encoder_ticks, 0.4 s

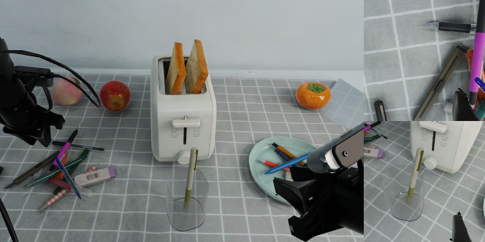R joints 35 58 -29 -18 7 17, 261 -130 195, 71 44 -55, 53 -84 2, 27. L joints 2 116 -90 -5 57 12, 446 296 84, 19 -4 -98, -17 -99 1, 22. Camera 16 29 525, 74 -3 -67, -1 -100 3
2442,2704,1722,1844,2133,2240,27,2076,3365,1026,1993,2693,2184,22

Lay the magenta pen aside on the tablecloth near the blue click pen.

2442,2704,1722,1844,2133,2240,28,2031,3420,910,2008,2767,2147,23
